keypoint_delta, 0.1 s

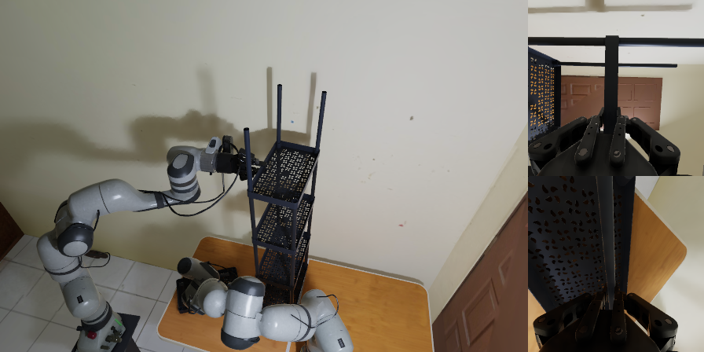R -260 1496 945, 21 89 41, -23 -37 90, 16. L -9 774 933, 98 0 -19, 0 -100 0, 28. Camera 1545, 0 66 75, 100 1 0

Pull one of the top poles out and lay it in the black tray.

R500508503496496513503507485 L500500500500528500500472500
